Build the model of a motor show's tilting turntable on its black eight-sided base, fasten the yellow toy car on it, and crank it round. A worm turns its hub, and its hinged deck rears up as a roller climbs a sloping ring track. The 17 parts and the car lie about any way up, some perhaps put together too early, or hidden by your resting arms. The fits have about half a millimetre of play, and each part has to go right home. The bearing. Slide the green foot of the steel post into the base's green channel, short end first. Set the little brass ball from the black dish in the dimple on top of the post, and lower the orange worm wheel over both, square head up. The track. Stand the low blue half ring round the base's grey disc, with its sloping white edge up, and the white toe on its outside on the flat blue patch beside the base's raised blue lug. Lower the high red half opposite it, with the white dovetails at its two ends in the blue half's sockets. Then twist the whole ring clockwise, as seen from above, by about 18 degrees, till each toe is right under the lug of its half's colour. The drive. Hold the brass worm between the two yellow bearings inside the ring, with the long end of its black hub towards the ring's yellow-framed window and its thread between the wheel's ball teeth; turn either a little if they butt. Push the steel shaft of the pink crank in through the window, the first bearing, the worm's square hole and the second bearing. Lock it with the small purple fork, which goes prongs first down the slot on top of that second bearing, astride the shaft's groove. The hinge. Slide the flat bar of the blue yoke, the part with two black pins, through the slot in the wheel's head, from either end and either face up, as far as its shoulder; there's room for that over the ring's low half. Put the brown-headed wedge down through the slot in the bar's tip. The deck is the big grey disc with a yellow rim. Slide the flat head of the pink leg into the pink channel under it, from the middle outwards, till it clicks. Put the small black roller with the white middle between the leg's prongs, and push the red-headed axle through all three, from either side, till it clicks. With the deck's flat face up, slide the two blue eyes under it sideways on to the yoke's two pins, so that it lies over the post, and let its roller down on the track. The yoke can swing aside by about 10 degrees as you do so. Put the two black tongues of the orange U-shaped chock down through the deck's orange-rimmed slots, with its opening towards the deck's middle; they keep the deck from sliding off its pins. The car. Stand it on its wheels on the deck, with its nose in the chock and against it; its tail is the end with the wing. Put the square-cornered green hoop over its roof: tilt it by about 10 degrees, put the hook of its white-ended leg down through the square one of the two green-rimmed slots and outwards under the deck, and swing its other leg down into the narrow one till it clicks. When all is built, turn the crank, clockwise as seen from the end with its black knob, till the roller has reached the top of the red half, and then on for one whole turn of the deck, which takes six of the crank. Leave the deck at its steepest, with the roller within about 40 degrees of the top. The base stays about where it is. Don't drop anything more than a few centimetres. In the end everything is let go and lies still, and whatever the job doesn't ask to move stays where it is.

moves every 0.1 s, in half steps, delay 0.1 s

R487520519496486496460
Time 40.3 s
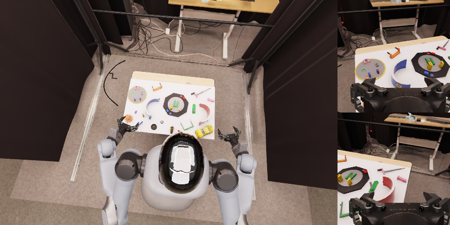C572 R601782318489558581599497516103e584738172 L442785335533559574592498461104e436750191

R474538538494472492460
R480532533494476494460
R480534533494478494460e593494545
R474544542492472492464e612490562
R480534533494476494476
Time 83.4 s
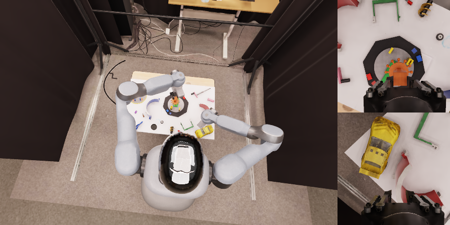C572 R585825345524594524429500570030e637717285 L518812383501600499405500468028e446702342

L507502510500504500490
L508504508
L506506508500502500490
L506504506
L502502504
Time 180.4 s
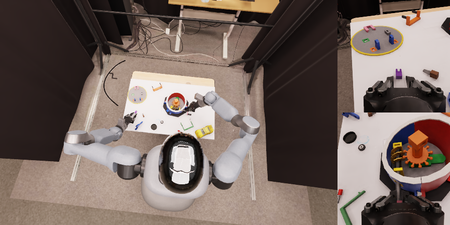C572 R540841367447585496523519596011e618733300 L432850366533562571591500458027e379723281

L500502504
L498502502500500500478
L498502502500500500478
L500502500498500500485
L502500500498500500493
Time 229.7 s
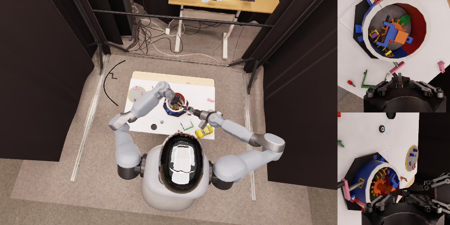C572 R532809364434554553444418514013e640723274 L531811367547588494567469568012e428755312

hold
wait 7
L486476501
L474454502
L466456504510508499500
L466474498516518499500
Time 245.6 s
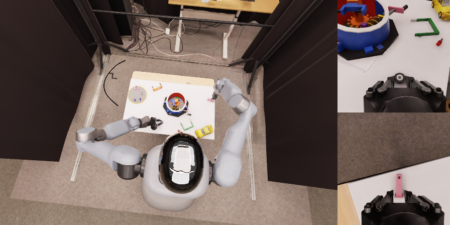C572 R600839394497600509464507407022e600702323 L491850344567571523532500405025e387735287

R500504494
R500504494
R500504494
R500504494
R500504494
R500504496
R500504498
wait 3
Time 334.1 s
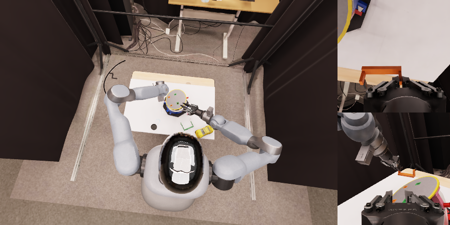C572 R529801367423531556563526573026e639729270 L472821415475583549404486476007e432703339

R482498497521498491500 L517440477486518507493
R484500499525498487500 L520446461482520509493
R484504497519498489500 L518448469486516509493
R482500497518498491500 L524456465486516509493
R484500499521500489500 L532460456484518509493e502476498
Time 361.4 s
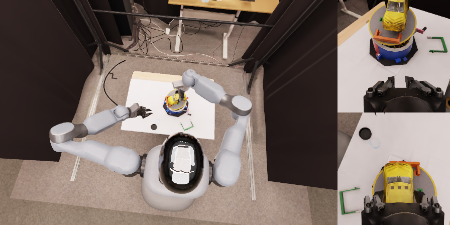C572 R521805380481598495476500597066e598709323 L472813355557577529544501410023e376701284

R497516512
R495514510
R497510510
R496510508502500498490e486494507
R496510508e486494507
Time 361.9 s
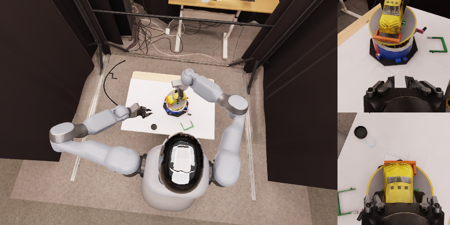C572 R520808383482598496477500597066e595710324 L472813355557577529544501410023e376701284

R496506508
R496504508
R498502504
hold
hold
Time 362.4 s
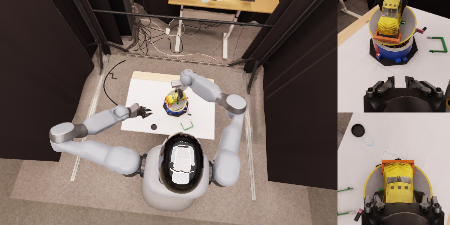C572 R520810384483598496477500597066e593710325 L472813355557577529544501410023e376701284

hold
R498504500
R500510500
R502512500
R502512502
R502512502
R502512502
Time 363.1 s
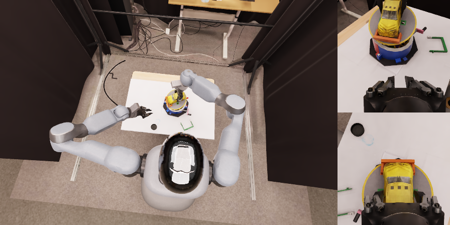C572 R520812384482598496477500597066e593711325 L472813355557577529544501410023e376701284

R500510500500502500490
R496508500
R492506498
R490504499
R494502500
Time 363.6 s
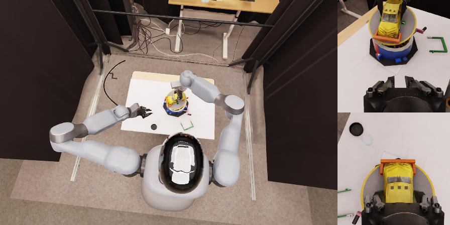C572 R519814384482598496478500598066e592712325 L472813355557577529544501410023e376701284

R496502500
R500500500
hold
hold
hold
R498502500
R496502498
R496502498
R496502498
R496502498
R496502498
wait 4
R496502498500500500519
R496502498500500500519
R498500498500500500516
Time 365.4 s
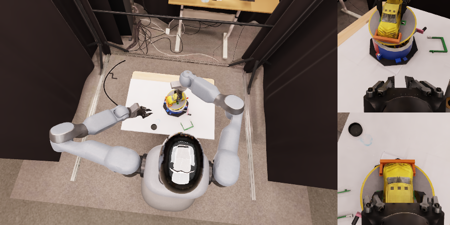C572 R518814384482598496478500598074e592712325 L472813355557577529544501410023e376701284

R502498502500500500505
hold
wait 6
R506474502
R510450503
R512434505
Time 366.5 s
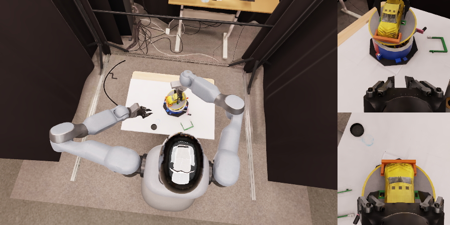C572 R519812384482598496478500598084e593711325 L472813355557577529544501410023e376701284

R510434501
R515456485508484496500
R516478471514470493500
R516496457514462491500
R516500457514462491500
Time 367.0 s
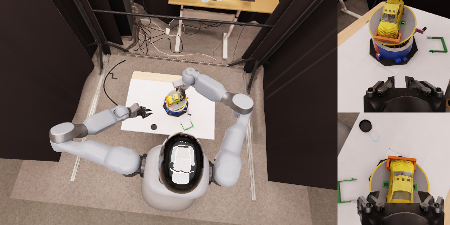C572 R524801382486599500466495594084e600703323 L472813355557577529544501410023e376701284

R516500457516462493500
R515500455516462493500
R515500455514462493520
R513500455514462493520
R518502457516464491514
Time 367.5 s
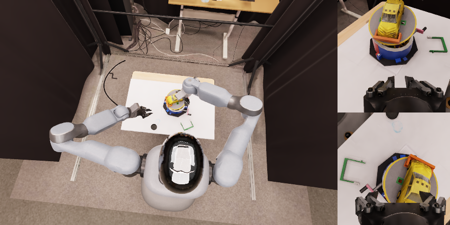C572 R529800372491599510437487576094e608698319 L472813355557577529544501410023e376701284

R515502453516462491500
R513500453514462493500e533494478
R515500455514462493500e535496476
R515502453514462493500
R513502451514462493500
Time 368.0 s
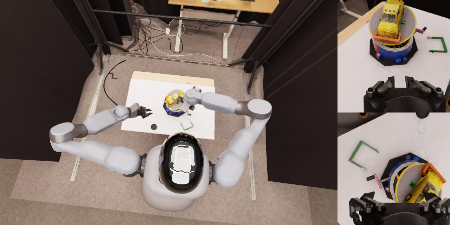C572 R534800363493597522415483549103e616694314 L472813355557577529544501410023e376701284

R513500453514464491500
R513500453514464491500
R513500453514462493500
R517502453514462493500e534496466
R515512451514462493500e532504468
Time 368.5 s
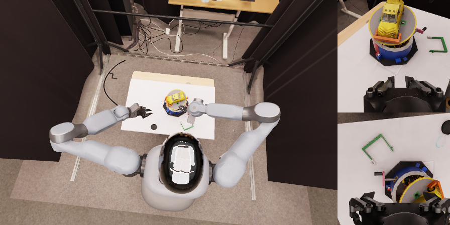C572 R538800354491594533402485517103e622690308 L472813355557577529544501410023e376701284

R513522449514464493500
R513544449510466493500
R513560453510468493500
R512554463506478496500
R508558465504484496500e506536494
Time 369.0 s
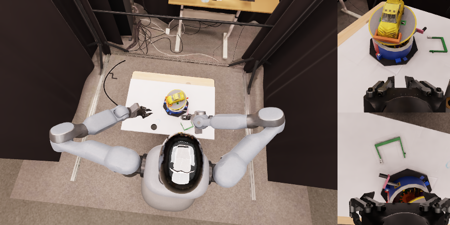C572 R542808345486590541401492485103e628693303 L472813355557577529544501410023e376701284

R507564476506482496500e504544496
R512580467504482496500
R511554479502488498500
R509554479504488498500
R505558484508486498500
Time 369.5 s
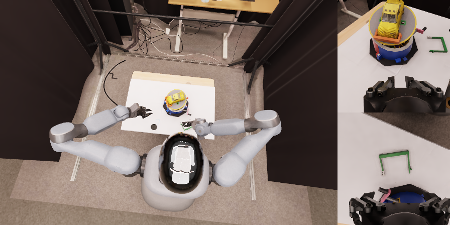C572 R544822340483588544404496471103e628701302 L472813355557577529544501410023e376701284

R510568473502486496500
R507554482502488496500
R505542490502492498500
R501536488e498528496
R502530494502498500500e500526494
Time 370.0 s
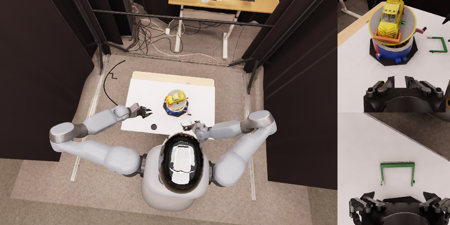C572 R545834337480587545408499461103e626707303 L472813355557577529544501410023e376701284

R502524494
R502520494500498500500
R500518494
R500516496
R498514494500498500500
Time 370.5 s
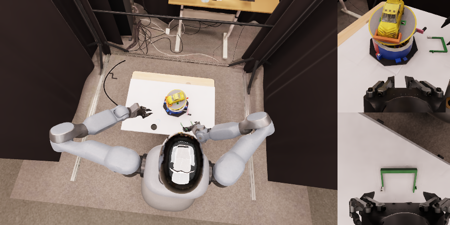C572 R546839337480587546408500460103e626711303 L472813355557577529544501410023e376701284

R498514494
R498514494
R500508496
R500504496
R498502496
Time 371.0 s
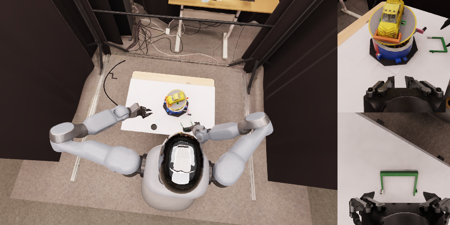C572 R546841336480587546408500460103e625713303 L472813355557577529544501410023e376701284

R498502496
R498502496
R498502496
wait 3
R500516498500498500500
R500528498
R504530498
R502524500
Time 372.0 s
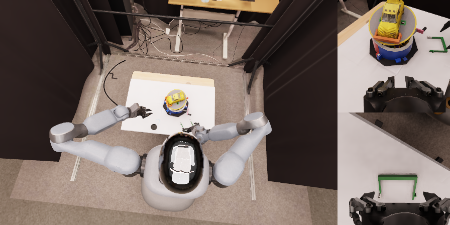C572 R546845335479587545409500459103e624715304 L472813355557577529544501410023e376701284

R502520500
R502518500
R502514500
R502512500
R500512500
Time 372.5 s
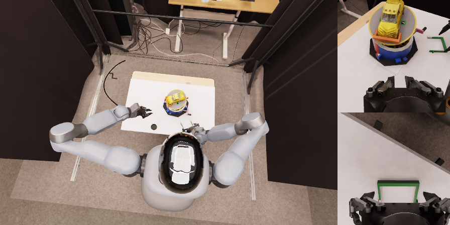C572 R546849335479587545409500459103e622718304 L472813355557577529544501410023e376701284

R500512502
R500512502
R502506502
hold
R500498502500500500470
